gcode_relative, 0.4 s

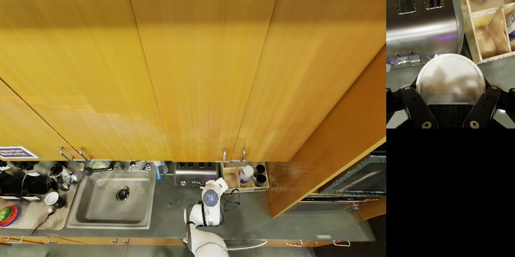R 551 -81 366, 45 -9 -89, -22 -98 -1, 77. Camera 148 3 1553, 58 2 -82, -2 -100 -3

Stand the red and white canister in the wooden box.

G91 G1 X2.9 Y-45.9 Z0.8 A0.0 B-0.7 C-3.4 S36.2
